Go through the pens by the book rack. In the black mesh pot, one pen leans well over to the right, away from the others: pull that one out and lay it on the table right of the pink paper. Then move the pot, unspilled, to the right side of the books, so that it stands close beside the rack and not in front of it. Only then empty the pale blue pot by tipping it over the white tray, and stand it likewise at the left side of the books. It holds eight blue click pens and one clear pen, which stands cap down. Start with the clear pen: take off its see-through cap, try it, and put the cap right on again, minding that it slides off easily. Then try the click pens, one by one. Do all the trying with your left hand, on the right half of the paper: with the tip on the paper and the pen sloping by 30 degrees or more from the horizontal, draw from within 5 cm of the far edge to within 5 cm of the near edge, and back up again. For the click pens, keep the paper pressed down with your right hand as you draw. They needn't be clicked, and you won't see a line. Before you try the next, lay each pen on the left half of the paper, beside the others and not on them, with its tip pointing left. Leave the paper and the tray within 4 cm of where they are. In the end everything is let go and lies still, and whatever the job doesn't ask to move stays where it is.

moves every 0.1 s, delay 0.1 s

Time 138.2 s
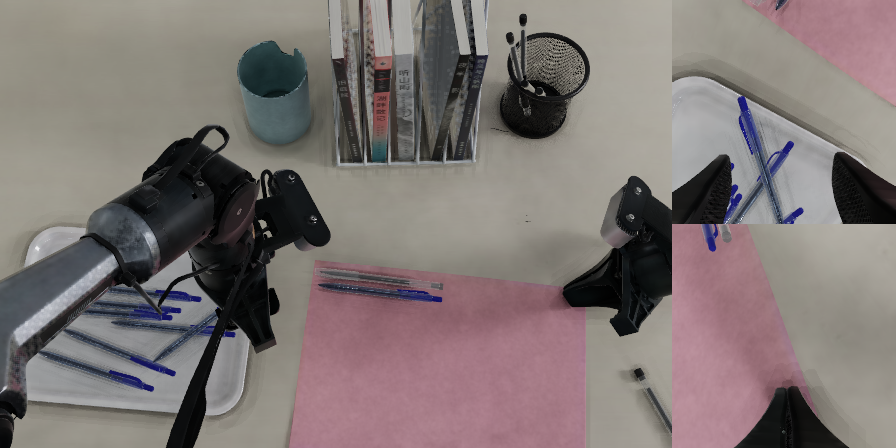C566 R559716319431572496541544580000 L472698314498600498544499410057

R501505497 L481488498502489500500
R501505497 L484490498502491500500
R501505496 L486490498502492500500
R501505497 L489491499502494500500
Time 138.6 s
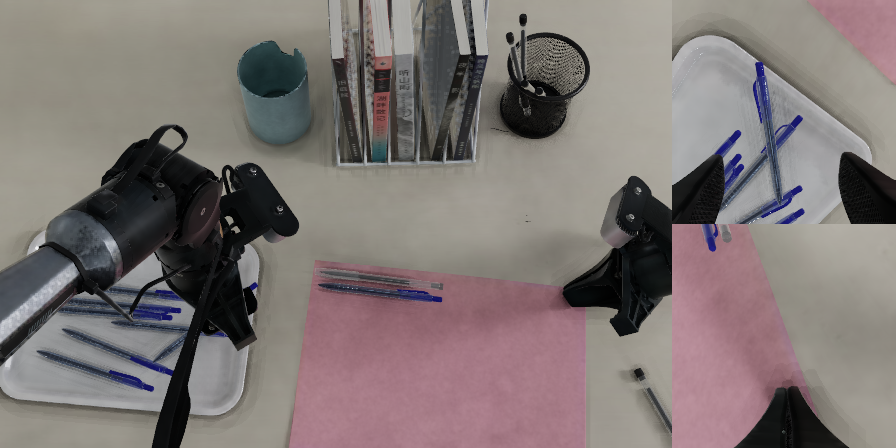C566 R559716319431572496541544580000 L466696313499600499553500415062

R501505497 L490492500502494500500
R501505497 L490492500502495500500
R501505497 L489492500502494500500
R501505497 L491492500502495501500
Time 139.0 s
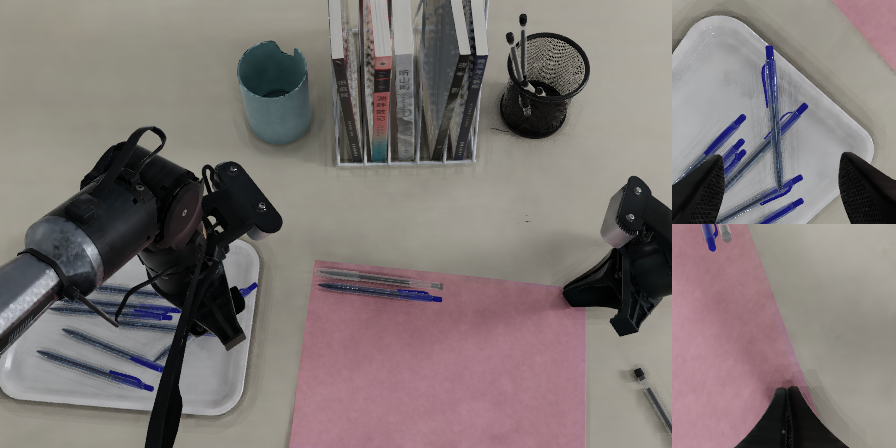C566 R559716319431572496541544580000 L463694312499600500558500419062

R501505497 L493493500501496501500
R501505497 L496494500
R501505497 L496494501
R501505497 L497495500
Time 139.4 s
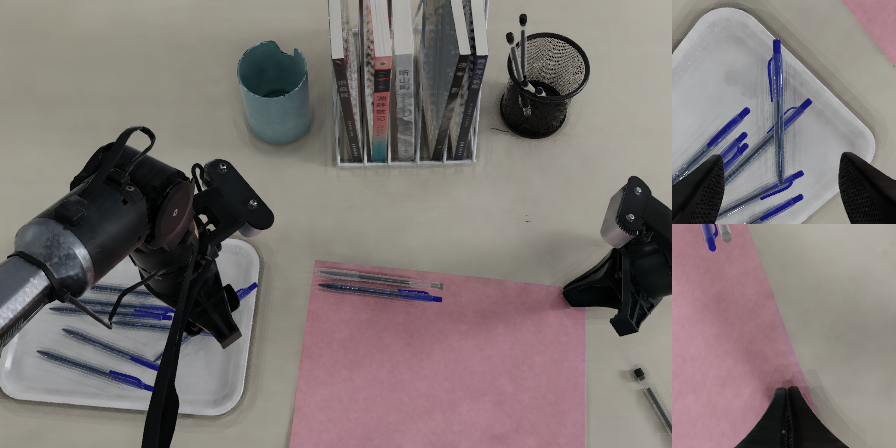C566 R559716319431572496541544580000 L462694312500600500561501420062

R501505497 L497495500
R501505497 L497495500
R501505497 L498497500
R501505497 L499498500
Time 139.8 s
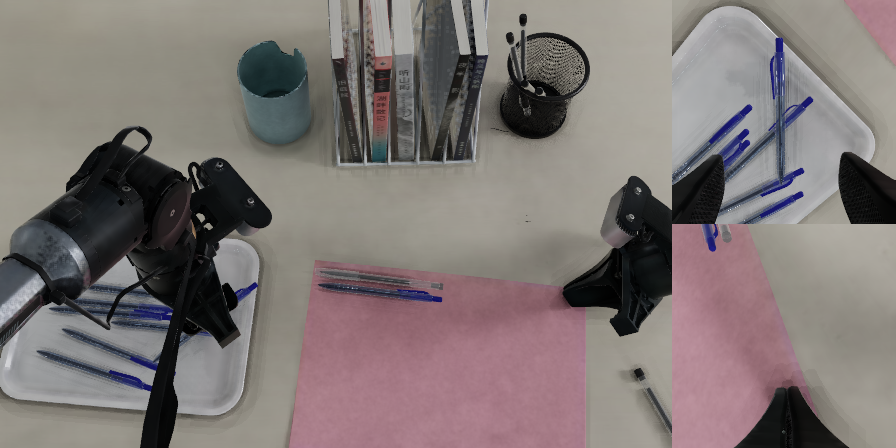C566 R559716319431572496541544580000 L462693312499600501561501421062

R501505497
R501505497
R501505497
R501505497
R501505497
R501505497
R501505496
R501505497 L497506498500500500494
R501505497 L494512495500500499494
